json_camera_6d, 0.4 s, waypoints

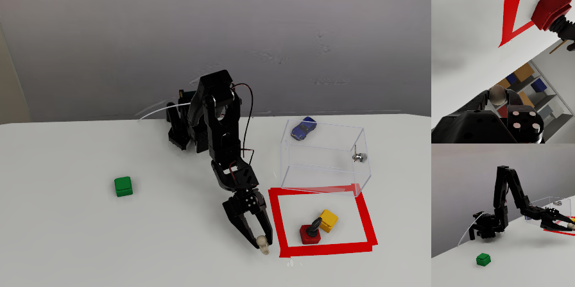R 87 168 726, 40 90 -17, 83 -43 -34, 18. Camera 730, 6 -60 -79
{"arm": {"position": [0.087, 0.168, 0.726], "rotation": [0.384, 0.005, 0.923, 0.834, -0.431, -0.344], "gripper": 0.018}}

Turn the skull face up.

{"arm": {"position": [0.088, 0.167, 0.717], "rotation": [0.771, -0.231, 0.593, 0.490, -0.380, -0.784], "gripper": 0.004}}
